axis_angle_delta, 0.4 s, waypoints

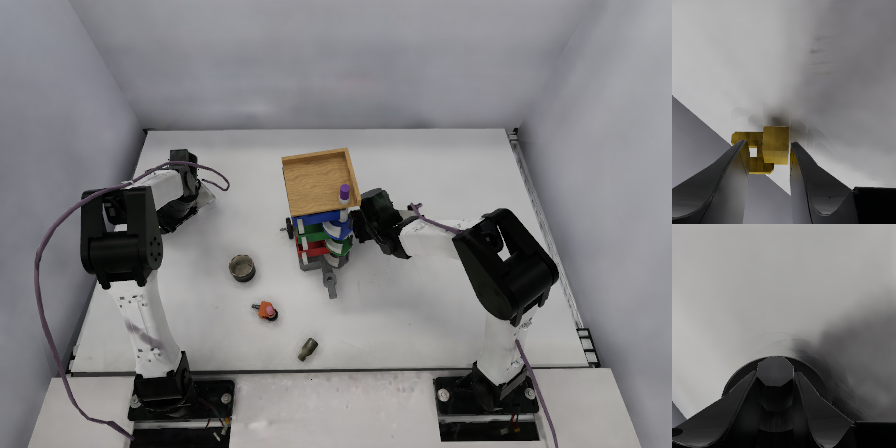R 414 -55 37, 70 12 -70, -69 -14 -72, 16. L 401 445 21, 14 54 -83, -59 -62 -51, 21. Camera -109 9 852, 53 -2 -85, -2 -100 1

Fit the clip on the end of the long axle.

right gripper: 0.0
left position: 0.1 -0.1 -0.2; rotation: -0.81 -0.45 -0.36 0.5; gripper: 2.1
